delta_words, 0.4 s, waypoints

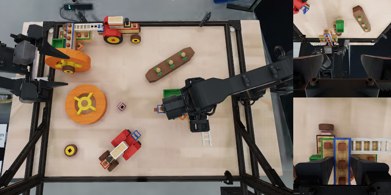R 188 656 92, 21 98 -1, 6 -2 -100, 32. L -224 443 164, 77 64 2, -3 -1 100, 71. Camera 805, 0 98 20, 100 0 0

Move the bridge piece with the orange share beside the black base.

R left 3 down 1 away 5 cw 2 close 32 L right 0 tipaway 0 open 2
